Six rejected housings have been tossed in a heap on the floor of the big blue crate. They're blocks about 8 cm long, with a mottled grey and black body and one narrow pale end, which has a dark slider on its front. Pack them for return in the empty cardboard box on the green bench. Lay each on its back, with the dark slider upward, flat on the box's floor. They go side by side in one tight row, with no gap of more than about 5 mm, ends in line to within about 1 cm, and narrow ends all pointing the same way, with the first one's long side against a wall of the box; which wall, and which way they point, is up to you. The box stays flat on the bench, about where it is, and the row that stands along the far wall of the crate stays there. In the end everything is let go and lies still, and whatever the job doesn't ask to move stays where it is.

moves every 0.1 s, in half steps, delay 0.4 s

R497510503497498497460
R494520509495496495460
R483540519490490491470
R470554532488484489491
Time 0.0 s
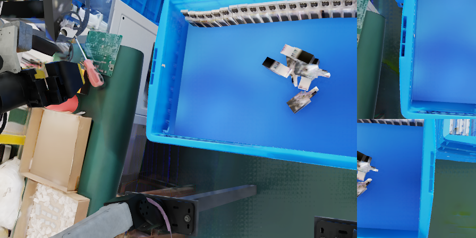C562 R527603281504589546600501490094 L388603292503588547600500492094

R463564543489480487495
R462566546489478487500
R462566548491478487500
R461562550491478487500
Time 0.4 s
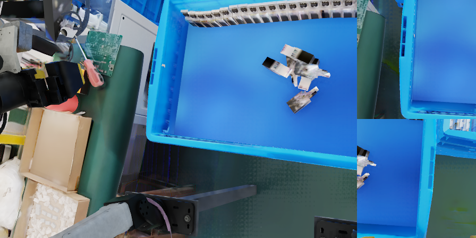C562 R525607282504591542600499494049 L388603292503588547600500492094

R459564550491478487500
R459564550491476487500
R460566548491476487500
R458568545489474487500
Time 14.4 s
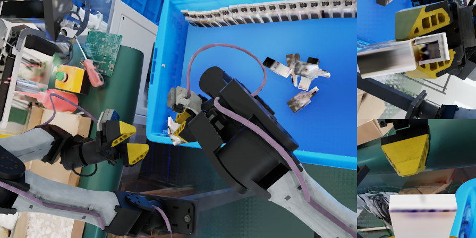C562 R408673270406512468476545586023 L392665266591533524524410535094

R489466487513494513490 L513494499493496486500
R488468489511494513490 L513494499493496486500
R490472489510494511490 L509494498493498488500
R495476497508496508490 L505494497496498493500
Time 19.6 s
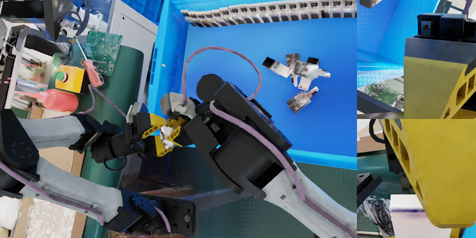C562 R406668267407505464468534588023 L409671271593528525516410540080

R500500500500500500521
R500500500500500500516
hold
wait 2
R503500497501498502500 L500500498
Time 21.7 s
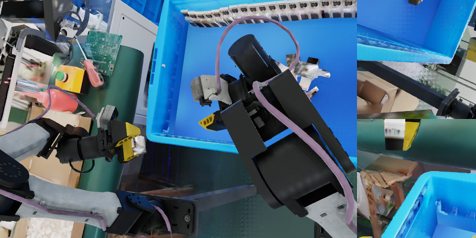C562 R428668280405521478480512597053 L389666265585551515545416531080

R593520522496516464500 L413458469503526546490
R594522519496514464500 L416458465505526548490
R594526510496514466500 L418462464504526550490
R594524510496512466500 L416462465502526550490
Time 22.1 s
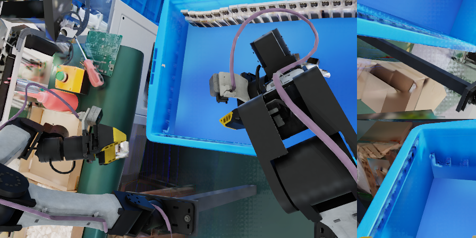C562 R439674282408536483489519598053 L380662263577563508559424527080

R593520514498512467500 L411462466502526552490
R593516516502512467500 L407462469500526551490
R590514518502512467500 L405462469500526549490
R591516516501514469500 L404460471497526547490
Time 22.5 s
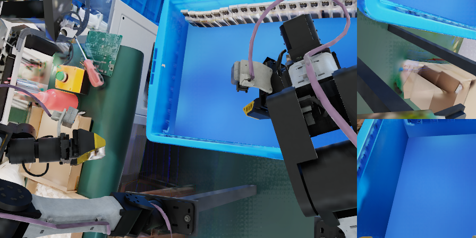C562 R453677288414551493503519598053 L367655260560580506579440516080

R590516518501514469500 L402460470497526547490
R592516518503514470500 L402458472496526544490
R591514522503512470500 L404458473496526542490
R591512524505512470500 L401458474494526542490
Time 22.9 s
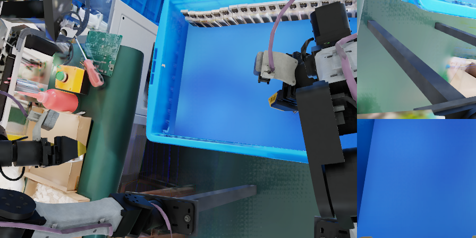C562 R468680293424565502514514598053 L354648258540592504592460505080

R591510524505514470500 L401460474495526538490
R576510518502514476500 L399462476493526537490
R561508519502514484500 L399466476494526535490
R536504513500508490500 L422482481494520525490
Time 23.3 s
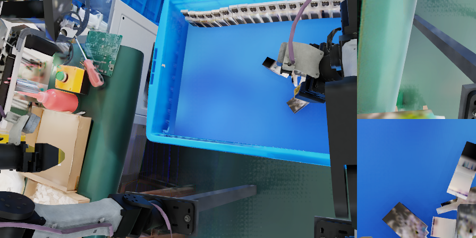C562 R482683297435575511525508596053 L341641255521598502598479494080

R515508508499504496500 L426484484496516526490
R501514506 L427486489497514528490
R494516507 L422482491499512531490
R495518503 L428486493499510529490
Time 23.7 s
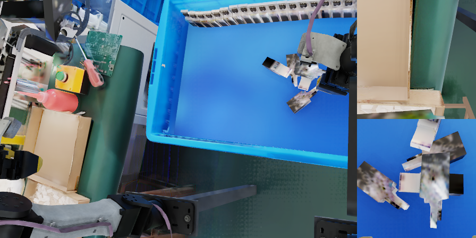C562 R493685301446582517534502594053 L330634253505600501598495483080

R492524500 L432486494500506527490
R488526497493500502500 L435488495500502525490
R487526495493500502500 L435486497500500525490
R485526494493498502500 L437486497500500525490
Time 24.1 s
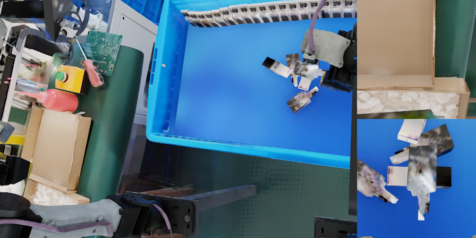C562 R495685303448583520535499594053 L325631251498600501597503477080

R485526492493498502500 L439488498501500523490
R486528490493498504500 L439488496501498523490
R486524488493498504500 L445490497499498520490
R489520487491500504500 L447492498499498520490
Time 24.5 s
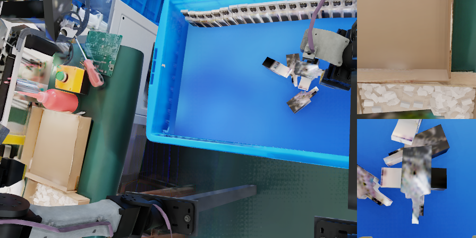C562 R494687304448583521535498594053 L321629250492600502596508475080

R490518483491500504500 L449492498500498518490
R490520481489500503500 L451492497500496518490
R490520481489498503500 L453492497498496516490
R490520481489498503500 L455494497498498516490
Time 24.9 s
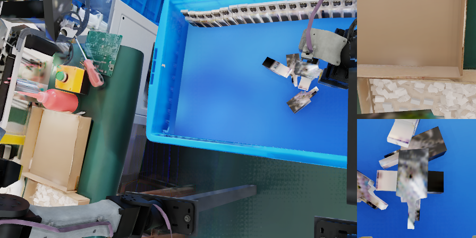C562 R494688305448583522534496594053 L319628250488599503596512475080

R490516481491498504500 L457494498498498516490
R493510486493500504500 L457496498499498514490
R495504488495500503500 L458496496499496514490
R496502491 L464496497499498512490
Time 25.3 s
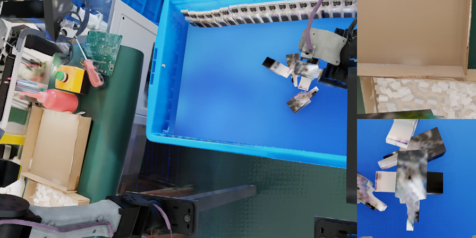C562 R493689305448583522535497594053 L318628250487599504596513475080

R496502491 L473500500498498510490
R496500493 L485500501
R497500495 L494498501
hold
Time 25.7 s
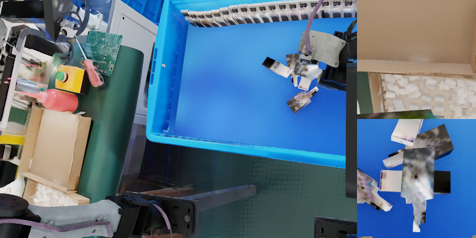C562 R493690304448583520534499594053 L315627250484599503595517475080

hold
hold
L503502503
hold
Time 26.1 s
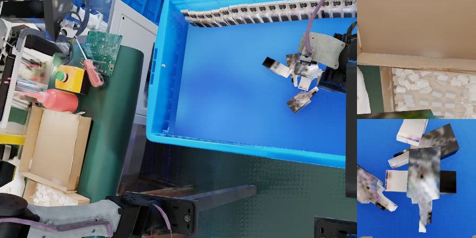C562 R493690303447583519534500594053 L312627249480598502595520476080

R496508507 L500510502
R493516513500504500500 L496520501500502498490
R483532521 L490540500499502494490
R476542531 L488562499498504489490
R473546537509502498500 L488578497497504485490
R473544543511502498500 L489582495499504485490
R476536548513502497500 L488580497499504487490
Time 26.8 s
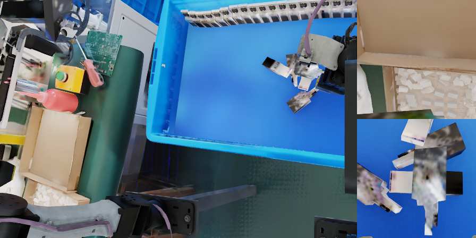C562 R492692302447583517535503594053 L311628250479598503595521476080

R480532549513504497500 L488576497501504488490
R481530547513504497500 L488578499501504488490
R483528545513504497500 L490578498501502486490
R484528541514502495500 L492580498499502485490
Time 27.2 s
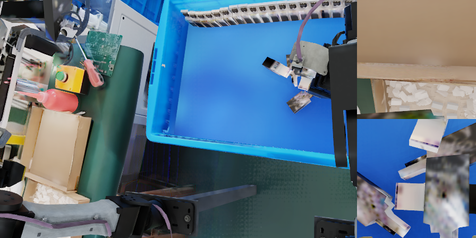C562 R486701302446583514534507594053 L309638249486599500596514474080

R484526539512502495500 L492578498499502485490
R491518537512500495500 L493578496501502486490
R498510534512502495500 L495576495501502488490
R505502532512502495500 L501556496502502490490
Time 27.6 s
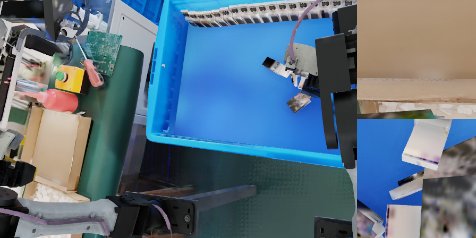C562 R482708304445582514534506594053 L306649248491600499596508473080

R505500530512502495500 L505552497501502494490
R506500528510502494500 L506546499
R506500526510502494500 L509548498503500495490
R506500526508502494500 L509540496501500494490
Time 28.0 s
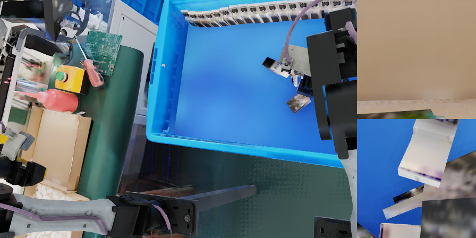C562 R479711305445582514533506594053 L304660248496600497596503473080

R506498526508502494500 L512538495502500492490
R505498522507502496500 L514532495502500492490
R505500514505502497500 L516534494502500492490
R503500505 L520534494502500492490
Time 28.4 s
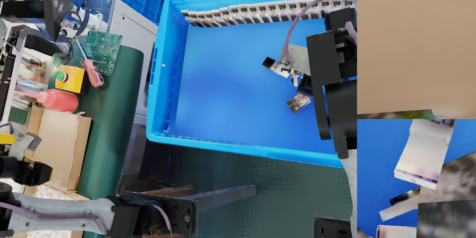C562 R479711306445582515533505594053 L303666248496600497596503472080

L520534494502500490490
L520530494502500490490
L518528492502500490490
L520522493502500490490
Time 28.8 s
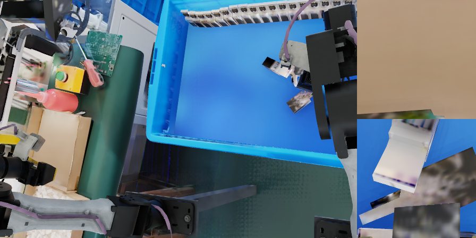C562 R480711309447583518534501594053 L303669248496600497596503472080

L520518494502500490490
L521516497502502490490
L521516497502502490490
L521516497502502490490
